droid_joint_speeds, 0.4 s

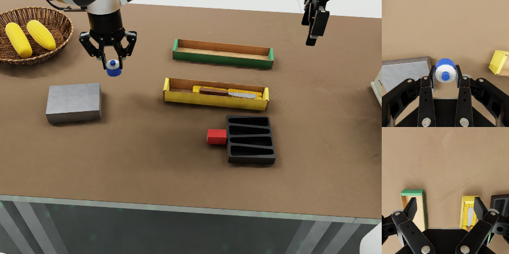R joints 24 6 -19 -111 3 114 99, 570 -312 175, -1 -1 -100, -100 6 1, 87. L joints -28 6 3 -122 -2 126 -24, 515 178 94, 0 -2 -100, 7 -100 2, 38. Camera -246 -17 721, 66 -1 -75, 3 -100 4

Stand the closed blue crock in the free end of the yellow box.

[0.00, 0.00, 0.00, 0.00, 0.00, 0.00, 0.00, 0.00, -0.13, 0.13, -0.11, 0.21, 0.01, -0.07, -0.10, 1.00]
